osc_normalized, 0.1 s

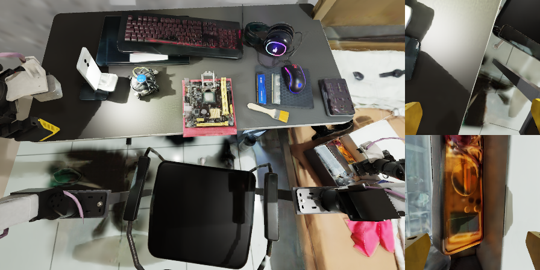R 145 -743 -181, 35 -23 -91, 39 -85 36, 85. L 227 367 187, 8 -23 -97, -93 -38 1, 94. Camera 56 5 547, 29 -2 -96, -1 -100 1

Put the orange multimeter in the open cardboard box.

[-0.002, 0.029, 0.015, 0.111, 0.004, 0.001, -0.94, 0.000, 0.000, 0.000, 0.000, 0.000, 0.000, -1.00]
